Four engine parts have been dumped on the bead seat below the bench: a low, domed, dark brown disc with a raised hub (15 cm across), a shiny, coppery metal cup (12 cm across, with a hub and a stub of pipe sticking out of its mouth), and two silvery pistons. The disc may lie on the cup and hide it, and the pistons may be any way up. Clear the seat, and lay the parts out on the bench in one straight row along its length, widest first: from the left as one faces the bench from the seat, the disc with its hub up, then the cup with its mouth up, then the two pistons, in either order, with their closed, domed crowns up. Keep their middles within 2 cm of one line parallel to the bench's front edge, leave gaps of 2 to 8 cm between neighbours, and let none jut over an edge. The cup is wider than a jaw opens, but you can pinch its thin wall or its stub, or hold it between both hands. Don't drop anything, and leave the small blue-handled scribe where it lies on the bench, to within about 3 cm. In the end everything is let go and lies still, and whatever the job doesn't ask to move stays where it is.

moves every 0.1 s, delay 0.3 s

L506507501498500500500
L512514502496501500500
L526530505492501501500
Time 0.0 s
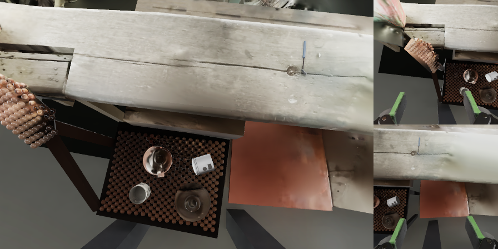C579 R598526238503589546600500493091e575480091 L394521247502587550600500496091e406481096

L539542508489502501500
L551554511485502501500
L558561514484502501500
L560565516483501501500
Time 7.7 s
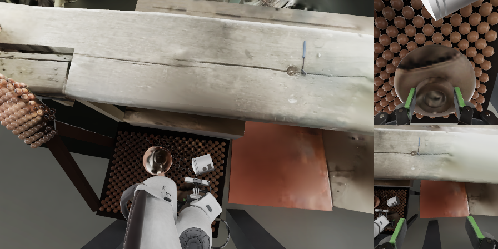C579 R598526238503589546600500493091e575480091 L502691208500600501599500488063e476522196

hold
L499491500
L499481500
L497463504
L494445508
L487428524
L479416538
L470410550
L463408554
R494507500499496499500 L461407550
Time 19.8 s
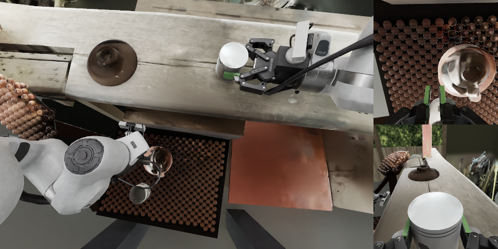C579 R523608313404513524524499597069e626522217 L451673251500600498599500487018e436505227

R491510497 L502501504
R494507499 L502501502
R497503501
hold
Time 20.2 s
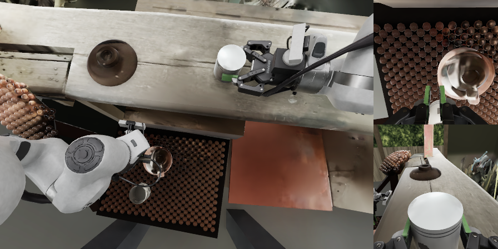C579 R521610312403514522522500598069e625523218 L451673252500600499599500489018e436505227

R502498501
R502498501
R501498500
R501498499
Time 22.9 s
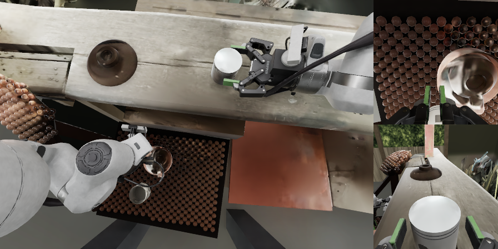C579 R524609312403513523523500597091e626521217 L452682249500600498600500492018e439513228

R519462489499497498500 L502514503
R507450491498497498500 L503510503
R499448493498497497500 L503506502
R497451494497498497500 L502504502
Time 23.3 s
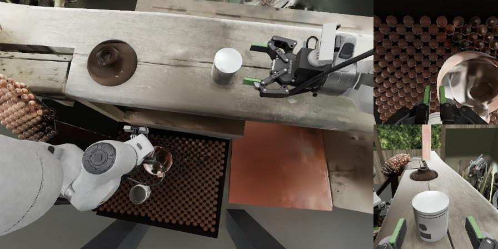C579 R534604311404511524524499597091e630517213 L452686250500600498600500492018e440517229

R498464495497499498500 L502503501
R500474496496499498500 L502502501
R502487497496500499500 L502502500
R502494499497500500500 L501502500
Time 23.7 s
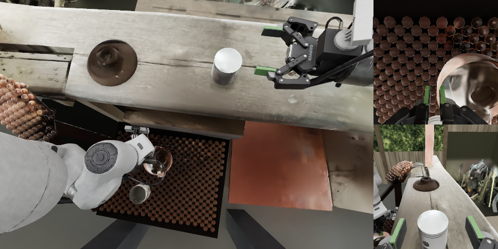C579 R535588310403511523522497597091e630506208 L452687250500600499600500492018e440519229

R502498500497500500500
R502498501
R502498502
R502498502
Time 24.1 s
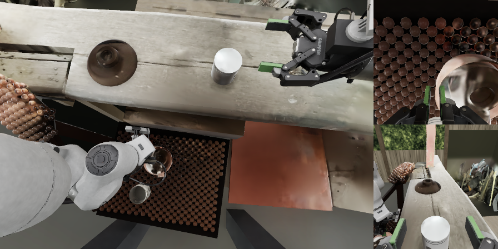C579 R535584308403513522522498598091e629501206 L452688250500600500600500492018e441520229

R501498502
R501498502
R500499502
R500499502
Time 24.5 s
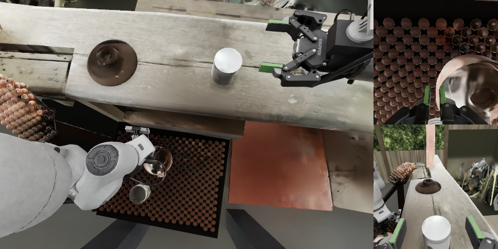C579 R535584308403513522522500598091e629500206 L452688250500600500600500492018e441520229

hold
hold
hold
hold
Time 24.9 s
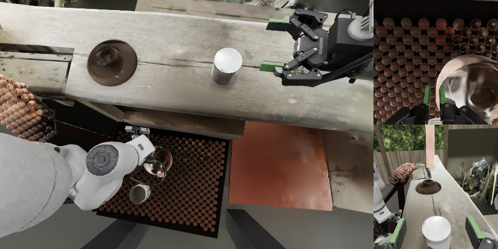C579 R535583308403513522522500597091e629500206 L452688250500600500600500492018e441520229

hold
hold
L500499500500500500483
L500499500500500500483
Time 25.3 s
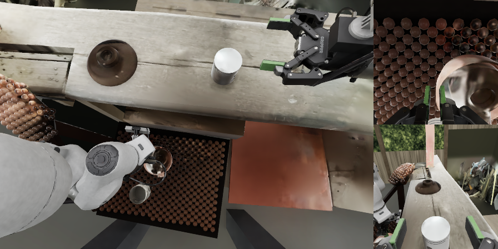C579 R535583309403514522522500598091e629500206 L452688250500600500600500492018e441520229

L500499500500500500486
L500500499499500500495
L500500499499500500495
hold
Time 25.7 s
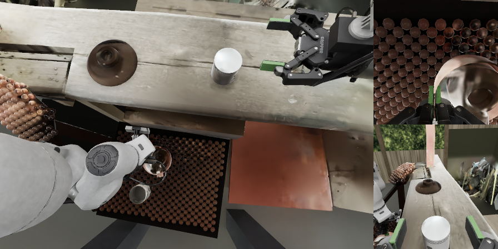C579 R535583309403514522522500598091e629500206 L452688250500600500600500492006e441520229

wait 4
L499489499
L499479500
L499459497
L499441495
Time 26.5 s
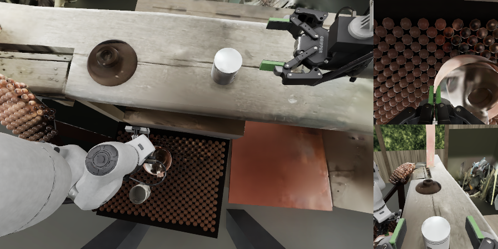C579 R535583309403514522522500598091e629500206 L453688250501600500600499493005e441519229

L501421485
L502406477
L503395475500501499496
L504389476
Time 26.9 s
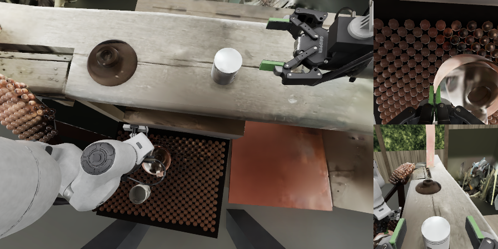C579 R535583309403513522522500598091e629500206 L453679251500600500600500494005e439510226

L505387488500501499496
L506388499
L506390514501501498496
L505394523502501498496
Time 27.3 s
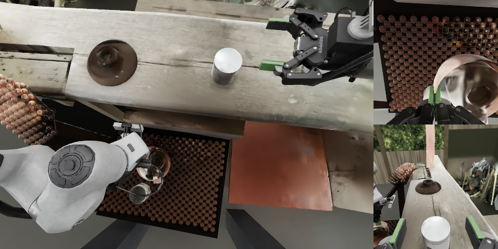C579 R535583309403513522522500598091e629501206 L455653247501600499600499493005e433487216

R495505493500499495500 L505401531502502498496
R490510485499499491500 L507407536502502498496
R478521469498497480500 L513416546502502498496
R469530453497496470500 L519424556502502498496
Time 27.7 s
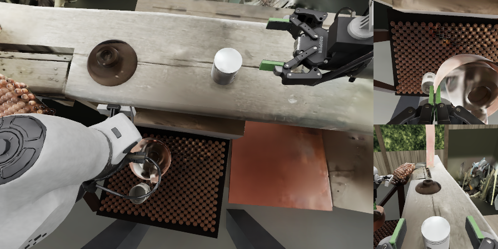C579 R535583309403514521522500598091e628500206 L458624254503600498600497494005e421468200

R460535438496494460500 L524439569501502497496
R457538428496493454500 L527452578501502497496
R458540424496493452500 L528471586500502496496
R462542423496494452500 L530488593499501496496
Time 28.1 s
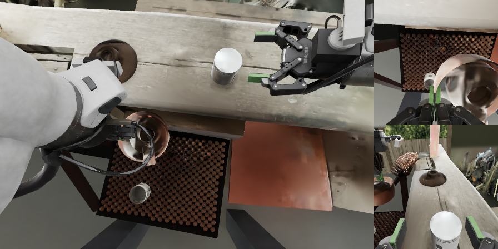C579 R526591301406530517518499598091e621494207 L461601269503600500600497494005e416462191

R466543425497495455500 L529504596499501497496
R470545429498496458500 L529514598499502497496
R472546435499497462500 L526525587
R472545441500498466500 L524532575
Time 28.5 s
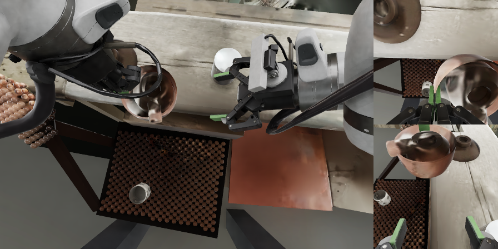C579 R507604280426567507508499600091e599481208 L467591291506600500600494494005e417467200

R485530461501500476500 L519526551
R482531465502500480500 L515530533
R480535466502500482500 L512533520502502501496
R472546463502501484500 L509529513502502501496
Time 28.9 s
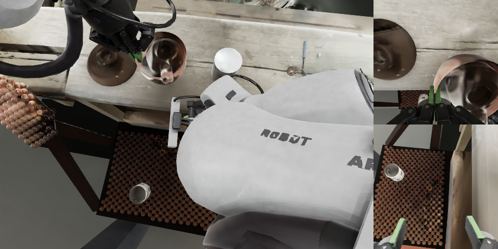C579 R493619260453588500501501600091e572476207 L471599312508600499600492495005e419479215

R460552460502501487500 L508525511503502501496
R452559462502501491500 L508517512504502501496
R450565466502502494500 L507512512504502501496
R451569470502502495500 L507509512504502501496
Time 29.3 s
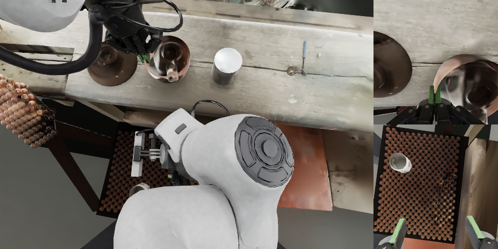C579 R484629247468595498499501600091e552480203 L472608314508600496600492495005e421486221

R452571472502502495500 L507508511504502501496
R452568472503501492500 L507505511504502501496
R452565471503500489500 L507503511504502501496
R457555471503499485500 L507501511505502501496
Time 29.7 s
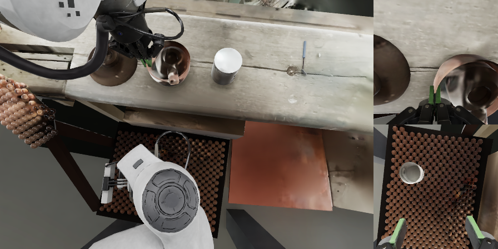C579 R469644235473596497498502600091e534489200 L472612314508600496600492495005e421489223

R463546472503499483500 L507501510504502501496
R474533481503499484500 L507501509504502501496
R484525489502499486500 L507501509504502501496
R496518500501501490500 L506501508504502500496
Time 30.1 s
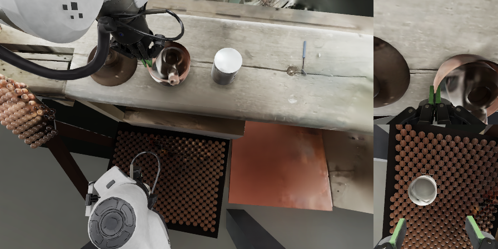C579 R455661224485599498497501600091e514504189 L472613314508600496600492495005e422489223

R504513507501502494500 L504500505
R508511509500502497500 L501500503
R510509507
R509508504
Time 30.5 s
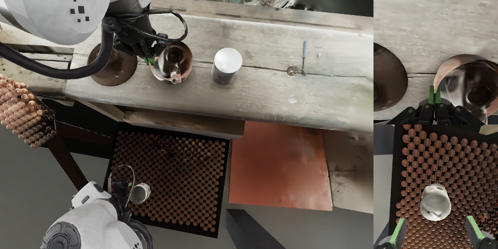C579 R447666218498600501494499600091e505511174 L474613316508600500599492493005e423490223

R508508502
R506506501
R504504500
R501502499
